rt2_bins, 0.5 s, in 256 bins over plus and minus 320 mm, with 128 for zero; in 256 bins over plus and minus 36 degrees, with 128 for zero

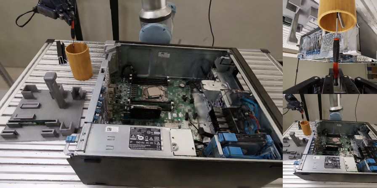R 206 -323 235, 69 65 -32, -69 73 0, 12. Camera 762 -125 470, -69 6 -72, 3 100 5

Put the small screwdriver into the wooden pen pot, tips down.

0 128 128 117 128 128 128 255
